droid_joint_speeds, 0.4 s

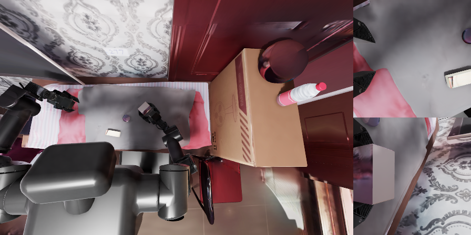R joints 0 -15 28 -60 -3 -20 21, 392 -36 79, 62 66 -41, 73 -69 0, 76. L joints -9 56 -18 -95 -31 -10 -82, 362 377 199, -4 -8 -100, -92 40 0, 49. Camera 146 -196 1165, 16 -8 -98, 2 -100 8

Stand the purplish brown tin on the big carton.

[0.31, -0.26, -0.11, -0.96, -0.12, 0.61, -0.06, 0.66, 0.00, 0.00, 0.00, 0.00, 0.00, 0.00, 0.00, 0.51]
